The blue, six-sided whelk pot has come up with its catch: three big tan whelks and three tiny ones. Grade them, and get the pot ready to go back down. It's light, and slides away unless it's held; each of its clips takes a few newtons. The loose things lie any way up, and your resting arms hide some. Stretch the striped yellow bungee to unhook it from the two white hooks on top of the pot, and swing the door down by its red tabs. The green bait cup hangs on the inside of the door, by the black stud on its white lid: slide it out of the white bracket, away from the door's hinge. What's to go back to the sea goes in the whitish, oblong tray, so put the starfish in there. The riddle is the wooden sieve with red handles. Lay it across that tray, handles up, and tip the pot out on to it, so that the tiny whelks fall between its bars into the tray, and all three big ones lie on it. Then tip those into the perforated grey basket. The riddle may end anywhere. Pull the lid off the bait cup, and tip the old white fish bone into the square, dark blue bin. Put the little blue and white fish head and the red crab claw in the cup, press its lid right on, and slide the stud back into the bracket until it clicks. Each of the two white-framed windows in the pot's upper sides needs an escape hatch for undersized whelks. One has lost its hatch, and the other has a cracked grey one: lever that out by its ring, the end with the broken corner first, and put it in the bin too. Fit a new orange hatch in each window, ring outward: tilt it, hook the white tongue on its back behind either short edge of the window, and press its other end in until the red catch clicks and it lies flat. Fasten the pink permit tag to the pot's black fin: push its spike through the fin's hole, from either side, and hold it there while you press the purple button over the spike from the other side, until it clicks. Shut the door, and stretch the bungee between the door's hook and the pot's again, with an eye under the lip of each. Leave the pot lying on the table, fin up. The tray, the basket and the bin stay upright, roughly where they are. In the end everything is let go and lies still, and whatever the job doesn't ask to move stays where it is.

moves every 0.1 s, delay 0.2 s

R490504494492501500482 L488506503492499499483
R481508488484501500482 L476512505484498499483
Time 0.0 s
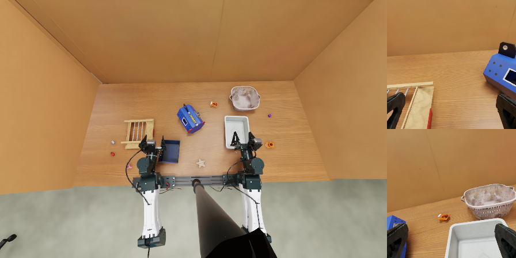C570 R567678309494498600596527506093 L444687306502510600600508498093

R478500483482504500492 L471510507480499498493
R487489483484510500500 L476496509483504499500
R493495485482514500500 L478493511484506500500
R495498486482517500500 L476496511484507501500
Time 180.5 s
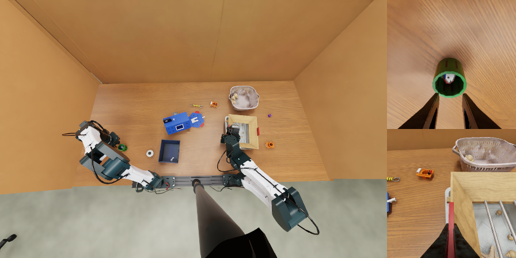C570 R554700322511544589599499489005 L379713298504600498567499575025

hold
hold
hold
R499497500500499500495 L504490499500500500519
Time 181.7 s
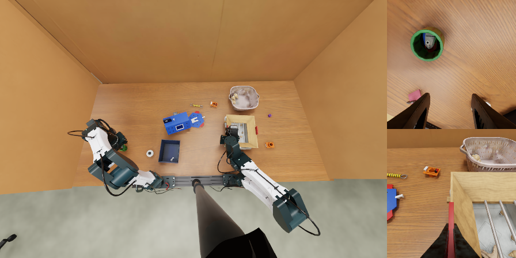C570 R552700321506544590600499494005 L398706295503600499575499567043

R499502501 L541509487499506500500
L540509488498506500500
L540510488498505500500
L537510488498504500500
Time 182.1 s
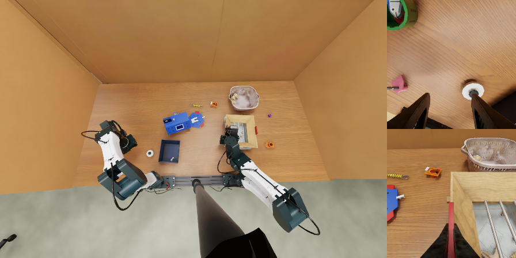C570 R552700321505543590600499495005 L412706292502600500581499559043

L533510488497503500500
L526510489497502500500
L518516490496500499500
L511520490496499499500
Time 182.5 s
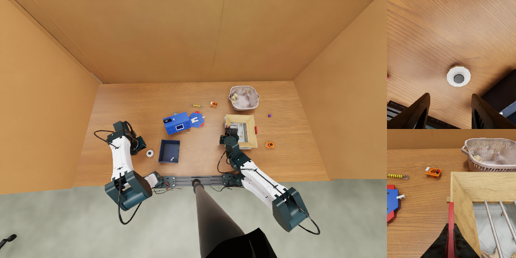C570 R551700321505543590600499495005 L422706290501600501584499554043

L506522492496499499500
L505519493497500500500
L504517494
L504517493497500500500
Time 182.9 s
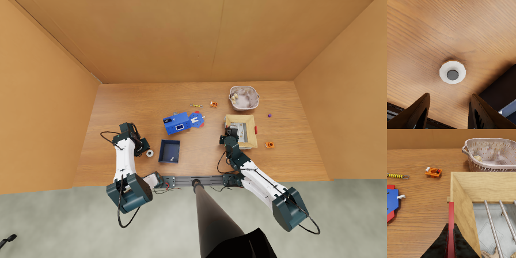C570 R551700321505543590600499495005 L425709289501600500584499554043

L504517493497500500500
L504517493497500500500
L503514494497500500500
L502512494497499499500
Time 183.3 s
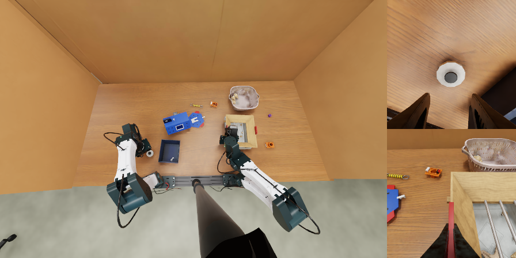C570 R551700321505543590600499495005 L426712289501600500585499553043

L501510494497499499500
L501510494497500499500
L501510494497500499500
L501510494497500499500
L501508494497500499500
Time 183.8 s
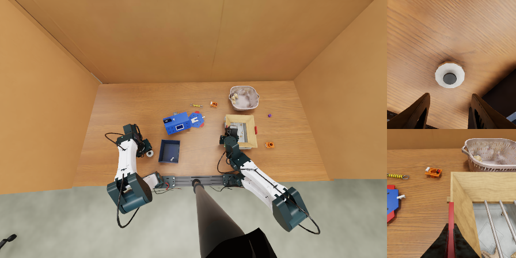C570 R551700321505543590600499495005 L426713289501600500584499554043

L500505496
L500504498
L500503499
hold
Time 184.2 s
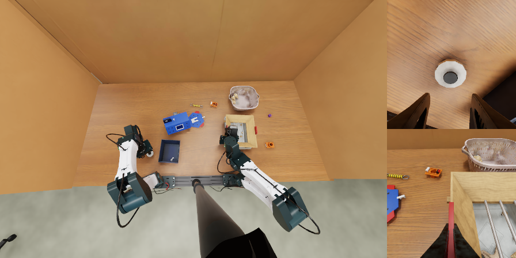C570 R551700321506543590600499494005 L426715288502600499584499554043

hold
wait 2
R501500500500500500524 L500502500500505500500
R501500500500500500524 L501505500500510500500
R500500500499500500516 L501507499500515500500
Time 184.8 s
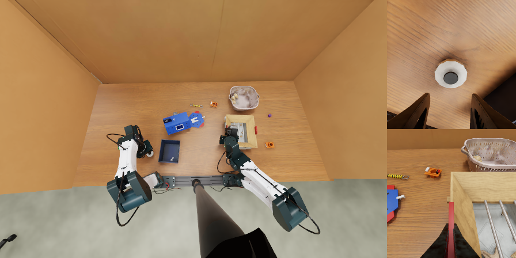C570 R552700321506543590600499494011 L426715287502600498585500553043

L501507499500517500500
R499497501 L501504499500513500500
R499496502 L501502499500509500500
R499496502 L500506500500505500500
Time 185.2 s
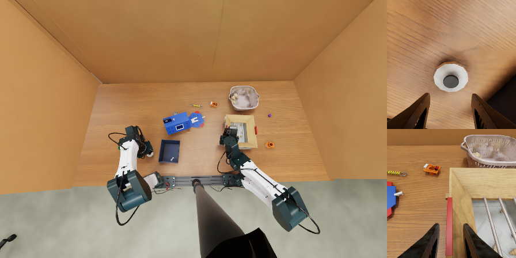C570 R552701321506545589600498494027 L427717287501600498591499542043

R499496502 L500509500500503500500
R499496502 L500511499
R499496502 L501507499
R499496502 L501506500
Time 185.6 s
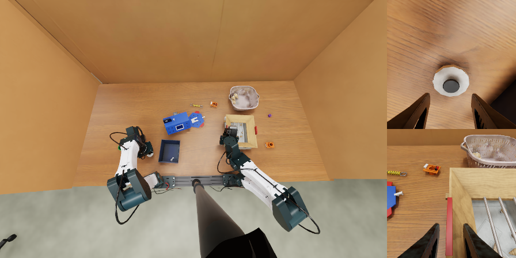C570 R552701321506545589600498494027 L426720287501600498592499539043

R498496501 L500506500
R498496501 L500508499
R499496501 L501509499
R499496502 L501507500
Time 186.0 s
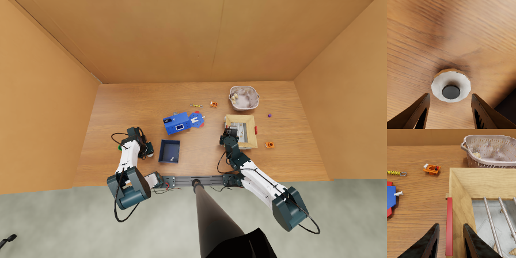C570 R552701321506545589600498494027 L426722287501600498592499539043

R499497501 L501503499
hold
hold
hold
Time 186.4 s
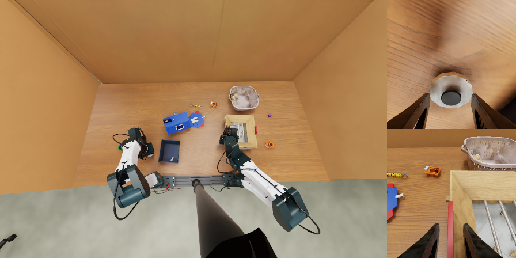C570 R552700321506544590600498494027 L427724287501600498592499539043

R499493496 L500500500500501500460
R499487493 L500500500500501500460
R498482493 L500500500500501500481
R497485496503500501500 L500500500500501500481
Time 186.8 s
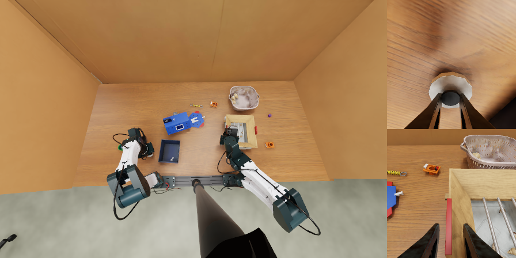C570 R552698319506546589600498494027 L427724287501600498592499538019

R498489496 L500500500500500500481
R500492496
R500490496
R501489497
